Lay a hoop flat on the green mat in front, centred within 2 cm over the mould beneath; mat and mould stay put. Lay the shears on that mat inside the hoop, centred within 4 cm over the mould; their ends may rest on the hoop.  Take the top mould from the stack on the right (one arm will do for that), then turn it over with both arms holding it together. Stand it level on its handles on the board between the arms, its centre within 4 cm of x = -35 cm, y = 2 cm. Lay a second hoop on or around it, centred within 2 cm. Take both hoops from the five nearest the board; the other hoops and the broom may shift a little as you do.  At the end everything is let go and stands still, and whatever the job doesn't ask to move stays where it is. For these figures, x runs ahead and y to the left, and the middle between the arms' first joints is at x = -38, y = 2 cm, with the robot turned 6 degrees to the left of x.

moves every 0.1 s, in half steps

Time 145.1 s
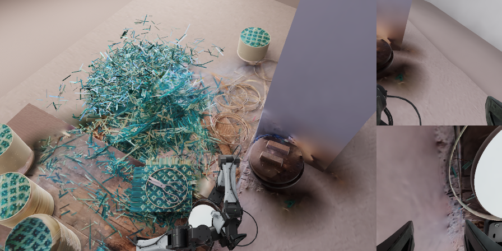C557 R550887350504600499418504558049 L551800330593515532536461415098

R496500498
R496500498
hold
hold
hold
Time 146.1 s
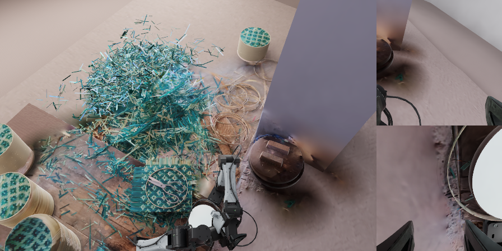C557 R550887350503600499418503558049 L551800330593515532536461415098

hold
hold
hold
hold
hold
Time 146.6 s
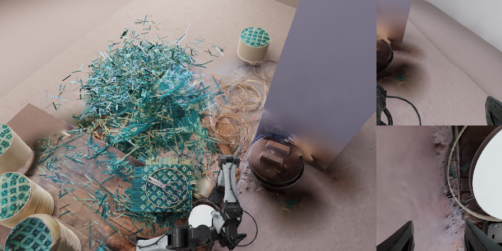C557 R550887350503600499418503558050 L551800330593515532536461415098

done
